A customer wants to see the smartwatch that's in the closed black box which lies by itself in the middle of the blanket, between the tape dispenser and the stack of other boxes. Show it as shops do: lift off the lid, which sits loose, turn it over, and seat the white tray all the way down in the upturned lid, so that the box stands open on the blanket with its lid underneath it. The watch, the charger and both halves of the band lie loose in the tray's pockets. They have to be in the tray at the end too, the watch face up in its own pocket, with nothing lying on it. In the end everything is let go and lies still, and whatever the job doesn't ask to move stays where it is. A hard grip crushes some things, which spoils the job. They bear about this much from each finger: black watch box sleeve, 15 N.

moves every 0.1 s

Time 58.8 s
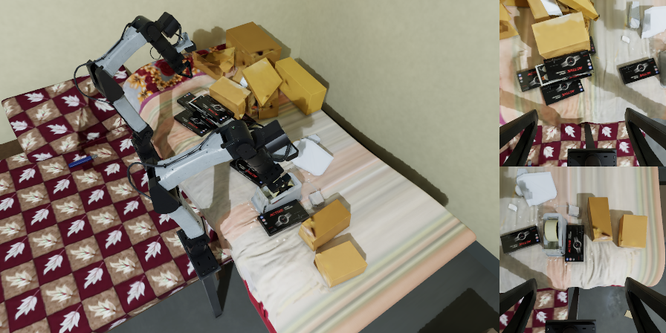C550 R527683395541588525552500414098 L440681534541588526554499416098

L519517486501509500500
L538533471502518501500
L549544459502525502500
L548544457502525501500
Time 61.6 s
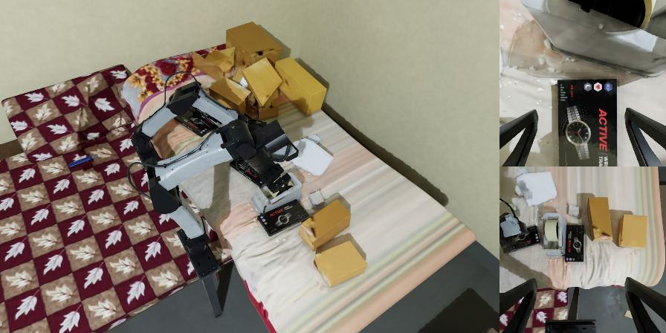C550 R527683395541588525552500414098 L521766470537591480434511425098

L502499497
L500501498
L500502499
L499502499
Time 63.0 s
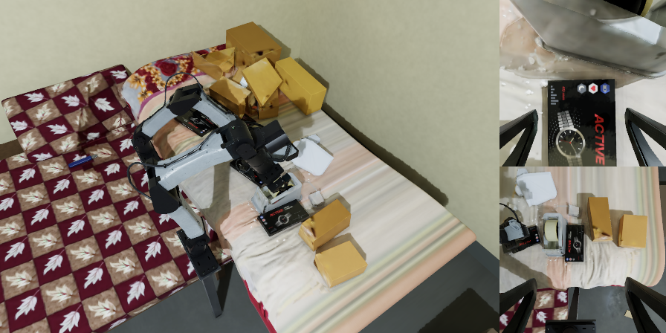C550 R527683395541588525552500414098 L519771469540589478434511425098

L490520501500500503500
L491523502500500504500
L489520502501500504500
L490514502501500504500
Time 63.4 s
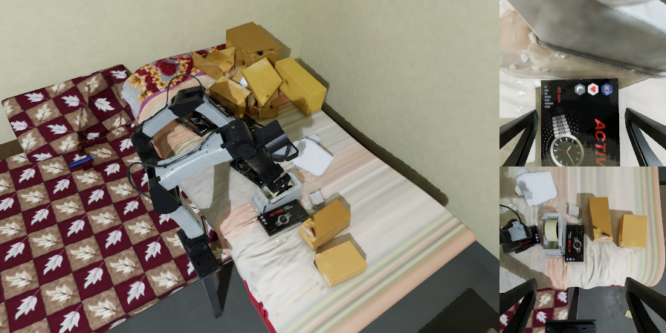C550 R527683395541588525552500414098 L519775469539589477434510426098

L491508502
L492507502
L492507502
L492507502
L492507502
L493506502
L495504502
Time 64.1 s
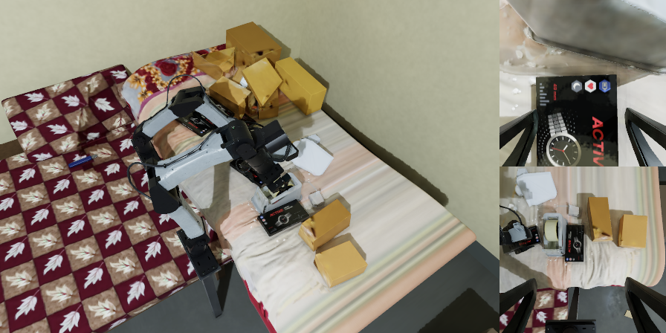C550 R527683395541588525552500414098 L518777469538590478434509426098

L497502502
L497502502
L498501501
hold
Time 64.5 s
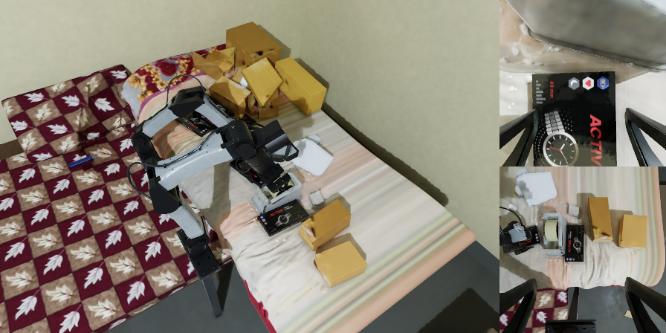C550 R527683395541588525552500414098 L517777469537590478434509426098

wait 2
L501500508
L500500515499500500500
L500500519
L500500524
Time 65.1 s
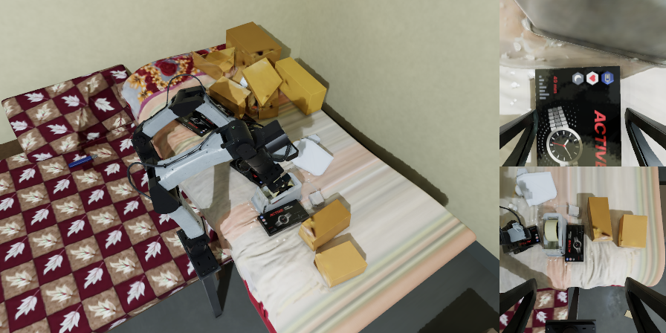C550 R527683395541588525552500414098 L517777472537590478434509425098

L496501523496501502500
L491502519494502503500
L489503517493502504500
L488504517492502504500
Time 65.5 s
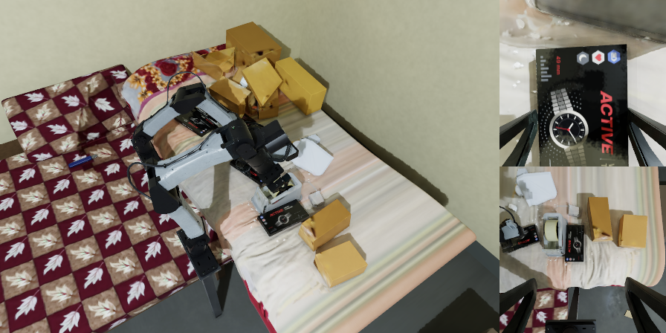C550 R527683395541588525552500414098 L514779478532591475434503425098

L490504512493502503500
L490505508494502502500
L490506504495502501500
L490506503495501501500
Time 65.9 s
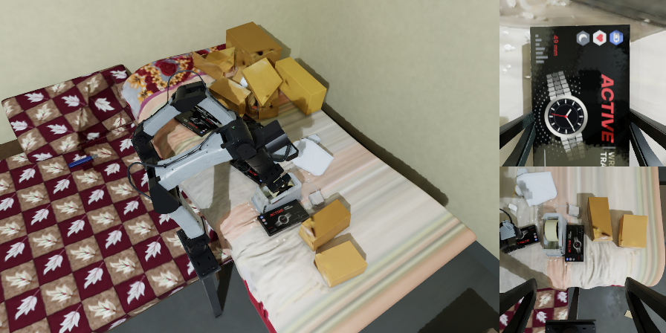C550 R527683395541588525552500414098 L510781481529592472434498425098

L495503503495501500500
L499499502496501499500
L502498502497501498500
L502498502497501498500
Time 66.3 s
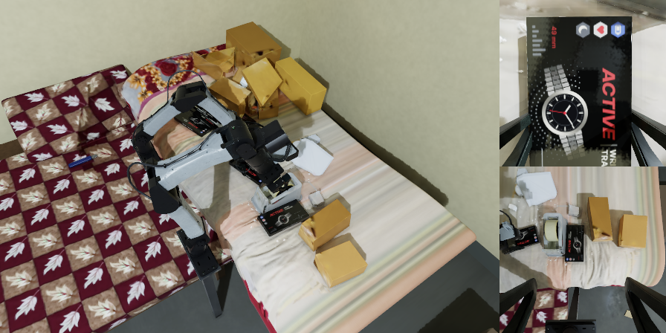C550 R527683395541588525552500414098 L509781481528591470434496425098

L502498502497501498500
L502498502497501498500
L502498502
L502498500
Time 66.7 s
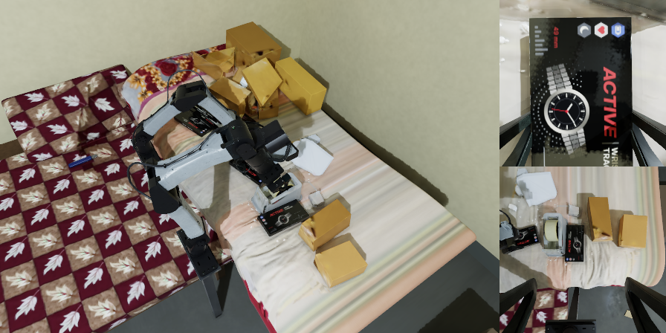C550 R527683395541588525552500414098 L509781482528590468433495426098

hold
hold
hold
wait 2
L501500501501499500495
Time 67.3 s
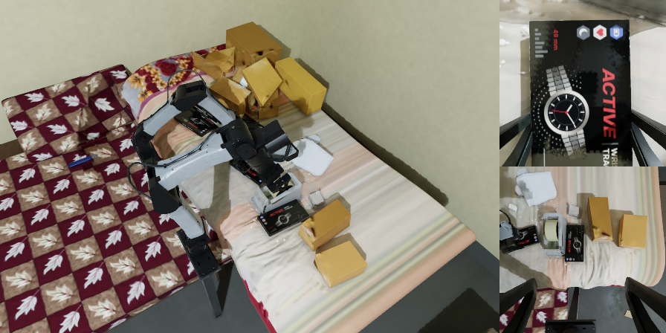C550 R527683395541588525552500414098 L509781481529590467433495426097

L500500501501499500495
hold
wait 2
R501507514507500505500 L505488501500500497500
R503514528514500509500 L510475501500500494500
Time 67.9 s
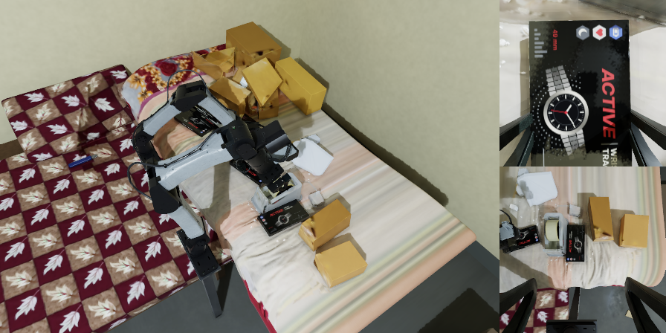C550 R527684396540588527552503414098 L509781481529590467433495426096

R504520540520500513500 L510459501500500494500
R502521547523499516500 L510443501500500495500
R500519550525499517500 L511434500493492501500
R499517550526499517500 L516433500486485505500
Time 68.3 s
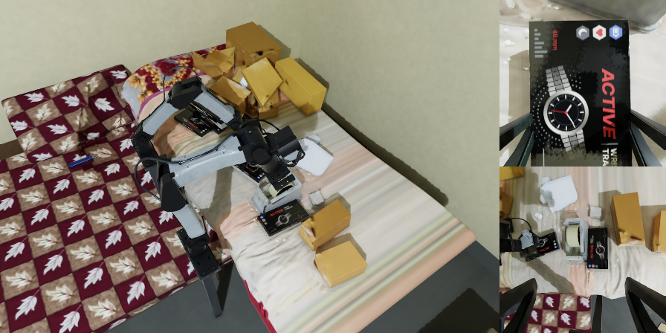C550 R530691409528585545550527417098 L507772481524591466435489425096

R497517550526500518500 L521436500479478507500
R496517550526499518500 L519440499475474508500
R495517550526499519500 L517443496472473508500
R495516550526499520500 L514445493469473508500
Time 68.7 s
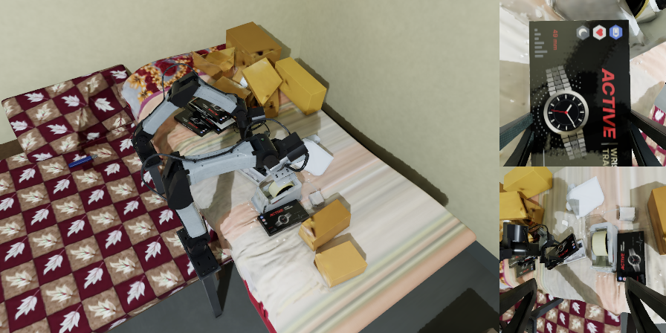C550 R532698423518574565544553427098 L509761482522585453459464416096

R494516549525499521500 L514445492467474507500
R493516548525499521500 L513442492466474506500
R492516547525498522500 L512438493466474505500
R491516545524498523500 L511435492465475503500
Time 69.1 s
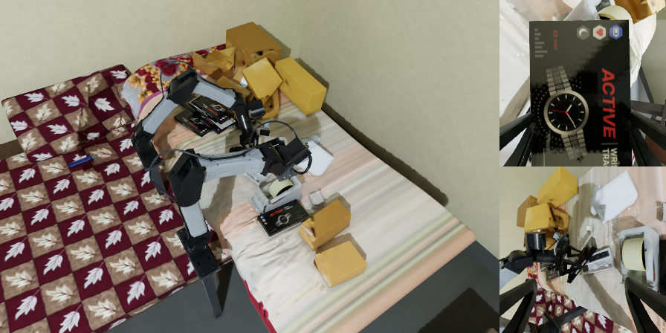C550 R535704438509557582537575444098 L512751482532570437485438423096

R491517544523497524500 L505437492463475503500
R490517543523497525500 L501441491462476503500
R490518542522497527500 L497444491460477505500
R489521541520496529500 L495446492459478506500
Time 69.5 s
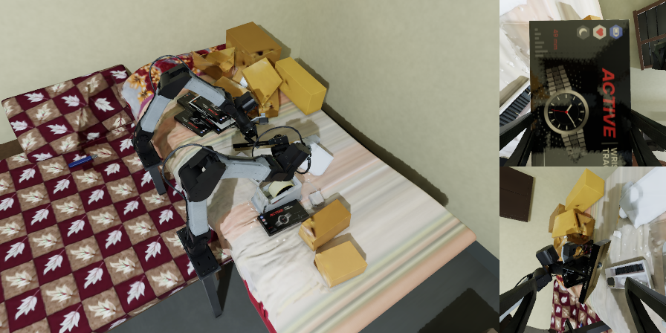C550 R537709453502532595529590469098 L516738482554544428495417445096

R488521539519496530500 L493448493458479506500
R488522537518496531500 L491452494457480507500
R488521533509496528500 L491457496457481508500
R489522531501497524500 L494462497457481508500
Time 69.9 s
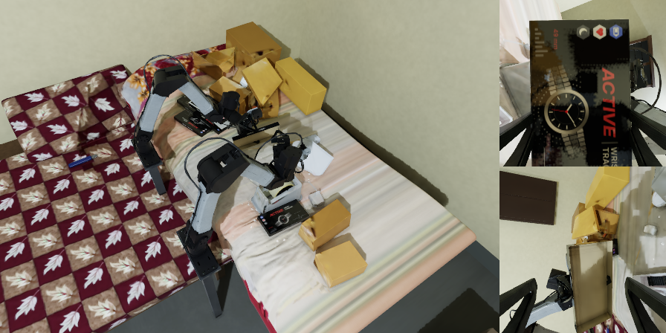C550 R535716465494513599511599487098 L514724481572510431491403477096

R492511531499498514500 L499475498468486510500
R497500533501500505500 L503488500478491512500
R503493524 L505494499488495509500
R506493514 L504492498494497504500
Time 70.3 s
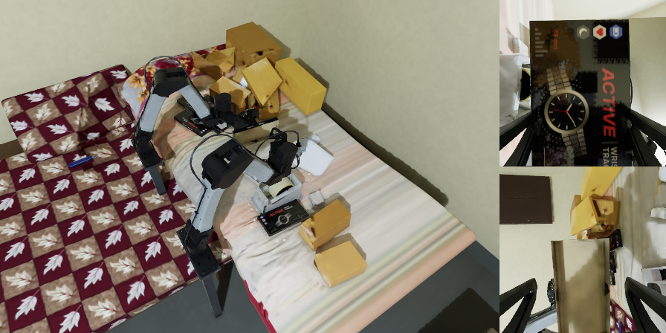C550 R532719473490514599502599486098 L514721482577503437502400498096

R507494507 L503491497497499501500
R506494506 L503491496
R505494506 L502491497
R505494506 L502492498
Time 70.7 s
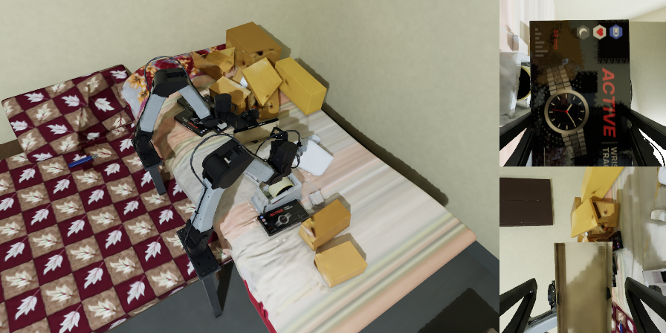C550 R533719473492513599502599487098 L514721481578503437504400501096

R503495505 L501492499
R501497503 L501492500
R500498502 L501493500
L501495500
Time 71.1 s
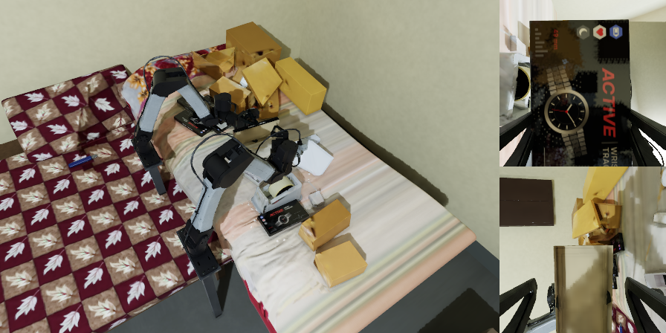C550 R534718474492513599503599487098 L514720481578502437503400500096

L501497500
L501497500
L501497500
L501497500
L501498500
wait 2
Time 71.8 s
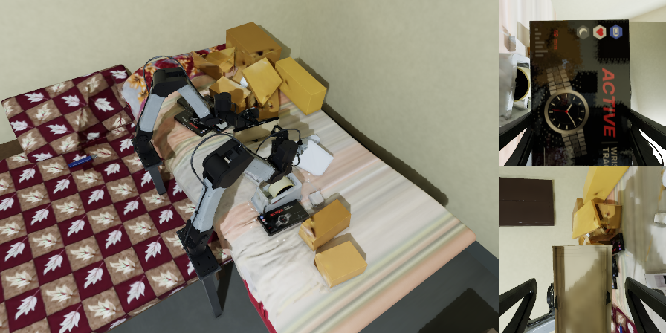C550 R534718474492513599503599488098 L514719481578502437502400500096

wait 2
R495501512
R490502524500499501500
R489502526
R492502520
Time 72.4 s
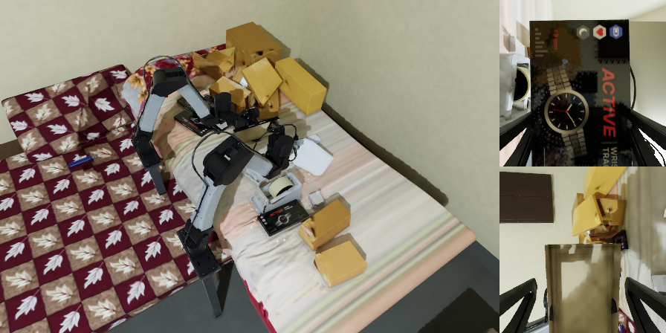C550 R530718481489513599503599488098 L514719481578502437502400500096

R497500513
R499499511
R500502507
R501505502
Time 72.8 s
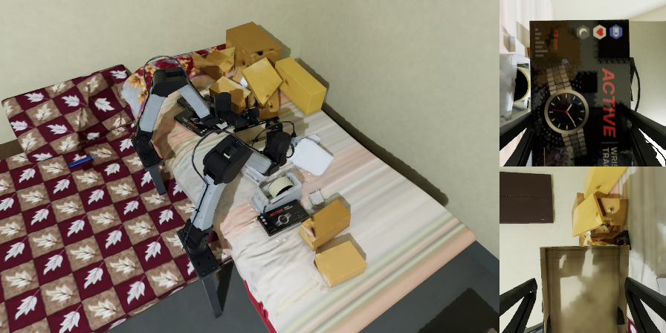C550 R529718485490512599503599488098 L514719481578502437502400500096

R503509499
R502510498
R501509498
R501507498
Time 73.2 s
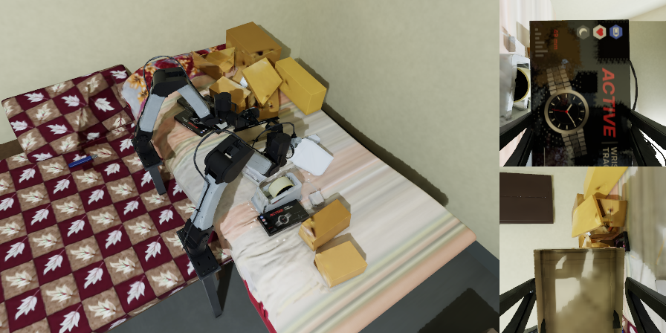C550 R529720485491512599503599488098 L514719481578502437502400500096

R501505497
R500505497
R500505497
R500505497
R500505497
R500505497
R500505497
R500504498
R500502499
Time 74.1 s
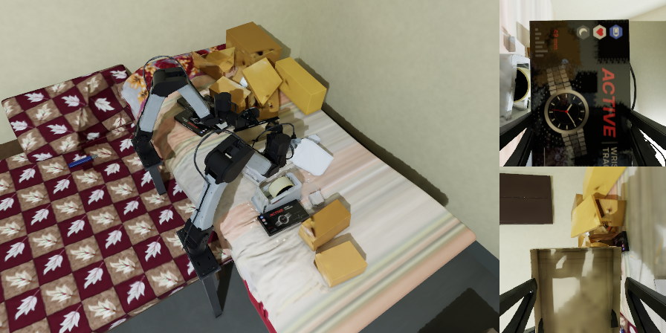C550 R529720485491512599503599488098 L514719481578502437502400500096

R500502499
hold
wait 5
R495502501501500501500
R491502502502501501500
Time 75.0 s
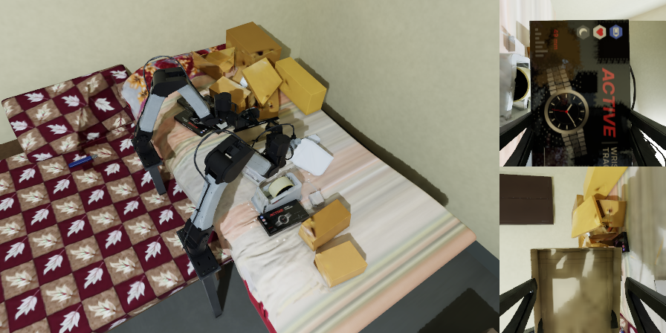C550 R529720485492511599503599489098 L514719481577502437502400500096

R489502503
R485503506502500502500 L501500502
R483501504503499503500 L501500502
R480500503505497504500
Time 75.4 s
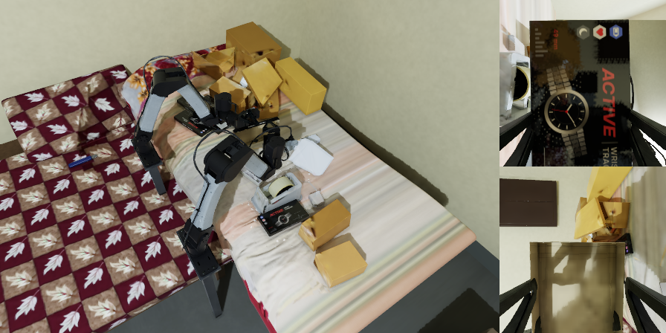C550 R526720485494507600503600493098 L514719480577502436502400500096

R483499501505498505500
R486499500506498506500
R490499501503498505495
R494500503501498504495
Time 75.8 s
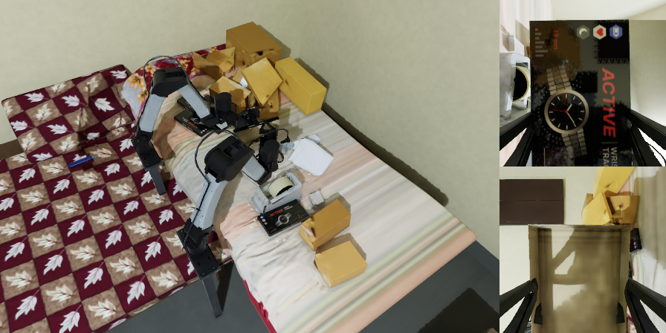C550 R523720484494501600500600499097 L514719481577502437502400500096

R495499503
R495499503
R495499503
R495500503
R495500503
R496499503
R496499502
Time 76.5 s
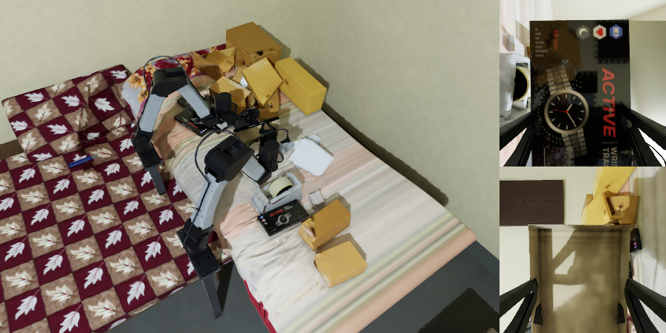C550 R523720484494501600499600499096 L514719481577502437502400500096

R496500502
R496499502
R497499502
R497499502
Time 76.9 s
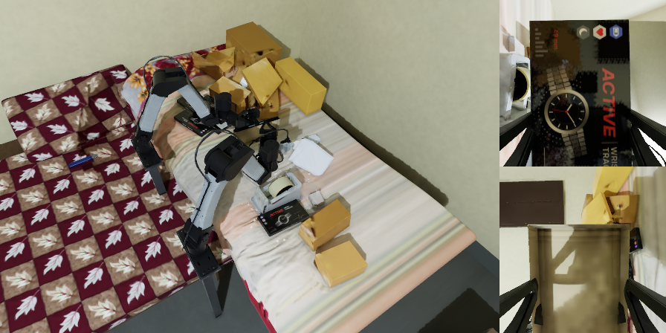C550 R523720484494501600498600499096 L515719481578502437502400500096

R497499501
R497499501
R497499501
R497499501
R497499501
R497499501
R497499501
R497499501
R497499501
R498499501 L500501500500500500504
R498499501
R498500501
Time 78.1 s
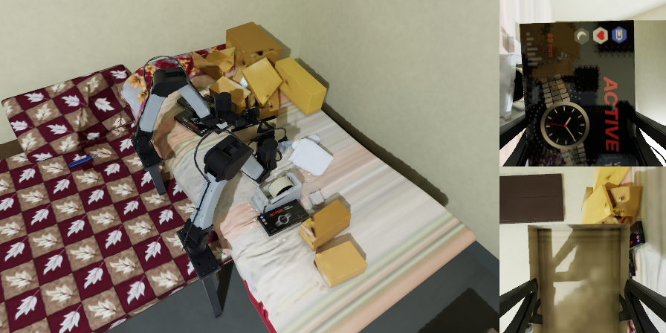C550 R520720486489501599497600499096 L515719481578501437501400500098

R508500497500503499500
R512500496500504499500
R511500496500504499500
R511500496500504499500 L500501509499498501500
R509500497500504499500 L500501518499496501500
R512500496500504499500 L500501531499493501500
R515500494500505499500 L500501546499489501500
